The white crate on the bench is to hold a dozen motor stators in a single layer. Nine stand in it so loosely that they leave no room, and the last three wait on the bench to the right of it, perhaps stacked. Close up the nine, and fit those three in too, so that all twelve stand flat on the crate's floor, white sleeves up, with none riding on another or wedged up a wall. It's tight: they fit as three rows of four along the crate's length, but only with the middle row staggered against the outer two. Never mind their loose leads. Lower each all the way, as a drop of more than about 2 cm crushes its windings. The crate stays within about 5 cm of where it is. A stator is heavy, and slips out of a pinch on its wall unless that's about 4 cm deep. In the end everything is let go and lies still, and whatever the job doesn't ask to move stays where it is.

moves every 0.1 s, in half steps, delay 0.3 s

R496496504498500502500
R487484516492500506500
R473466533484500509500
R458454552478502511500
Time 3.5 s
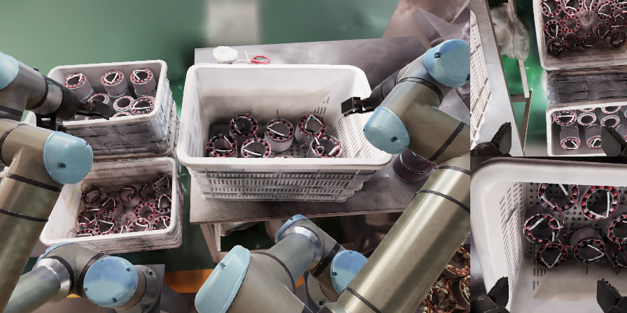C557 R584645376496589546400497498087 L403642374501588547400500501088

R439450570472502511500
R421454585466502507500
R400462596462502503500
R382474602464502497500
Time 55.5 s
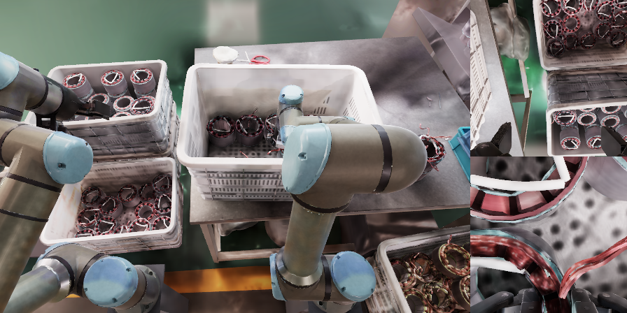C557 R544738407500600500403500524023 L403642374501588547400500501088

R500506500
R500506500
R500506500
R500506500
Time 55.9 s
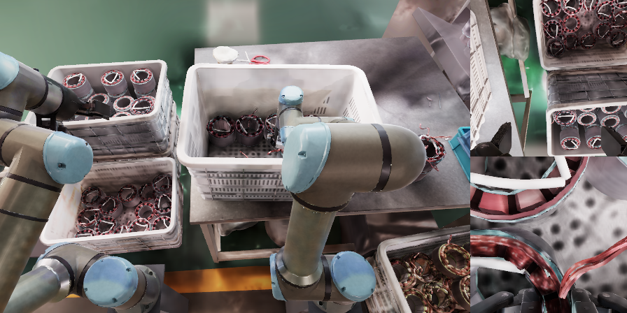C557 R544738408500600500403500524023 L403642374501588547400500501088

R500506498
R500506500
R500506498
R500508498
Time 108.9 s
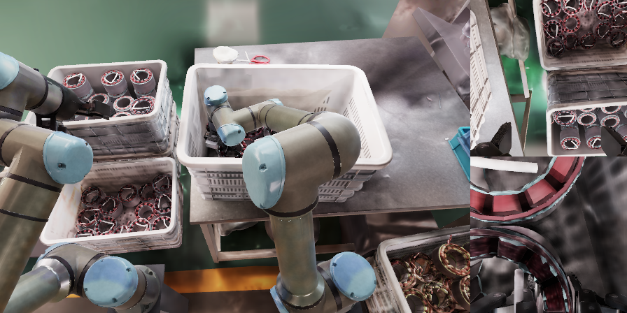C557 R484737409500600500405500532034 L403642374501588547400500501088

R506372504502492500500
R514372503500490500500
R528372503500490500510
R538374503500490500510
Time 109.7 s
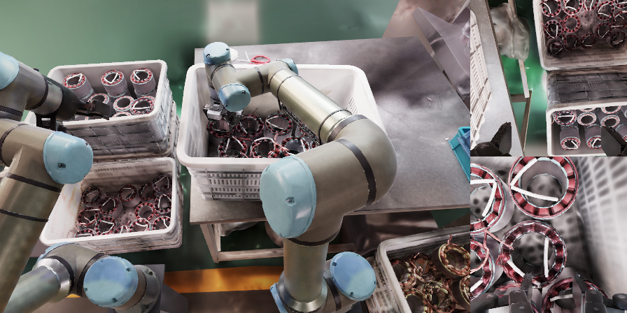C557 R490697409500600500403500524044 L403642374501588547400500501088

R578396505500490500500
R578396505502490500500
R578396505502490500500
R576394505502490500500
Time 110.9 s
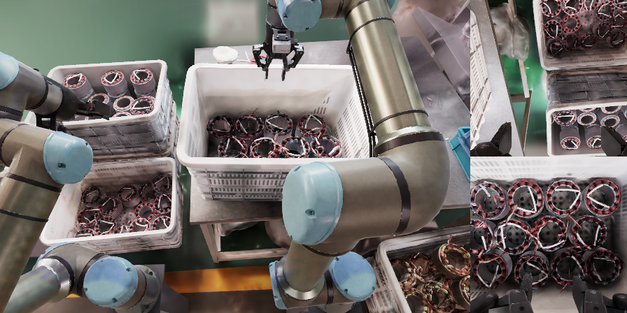C557 R530641412500600500400500505044 L403642374501588547400500501088

hold
hold
hold
hold
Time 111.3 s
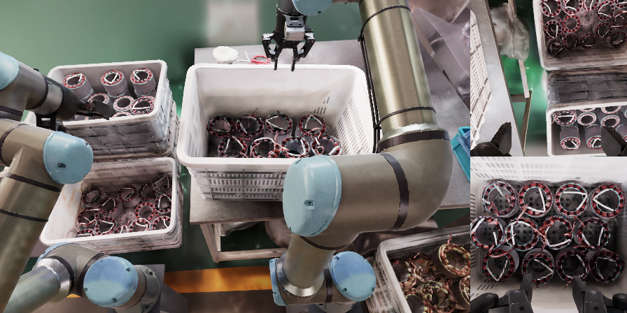C557 R535635412500600500400500501044 L403642374501588547400500501088

hold
hold
hold
hold
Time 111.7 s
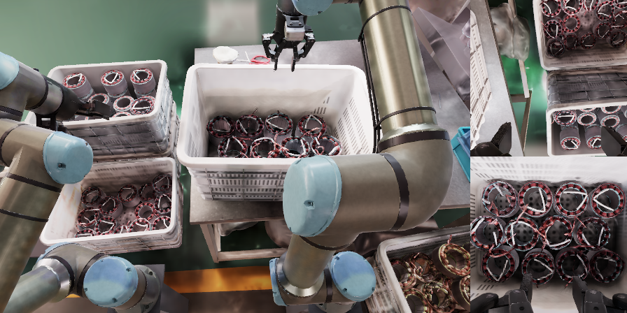C557 R535635412500600500400500501044 L403642374501588547400500501088

hold
hold
hold
hold
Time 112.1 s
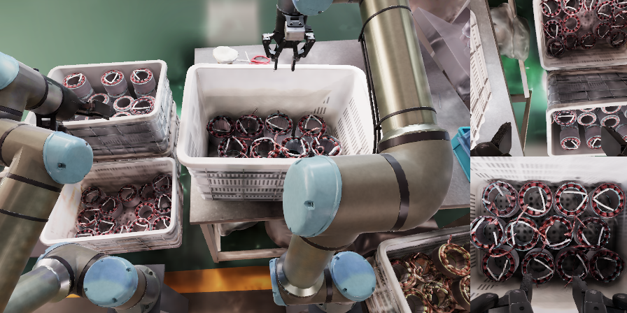C557 R535635412500600500400500501044 L403642374501588547400500501088

hold
hold
hold
hold
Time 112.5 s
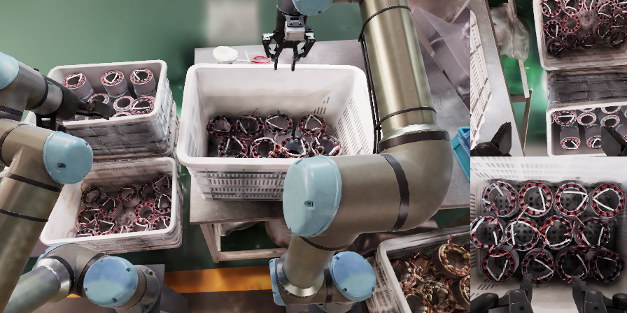C557 R535635412500600500400500501044 L403642374501588547400500501088

done
